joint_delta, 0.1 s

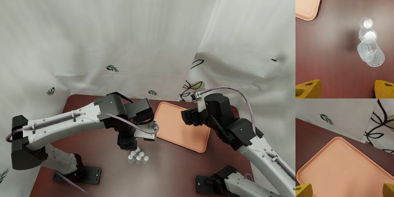R joints 34 52 50 -39 7 6, 248 -166 234, 69 31 -65, 42 -91 1, 69. L joints -64 81 80 -79 0 23, 115 69 208, 7 -15 -99, -100 -5 -6, 52. Camera -138 4 871, 55 3 -83, 8 -100 2

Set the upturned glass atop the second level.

R500500500500500500501 L612433442534591631501
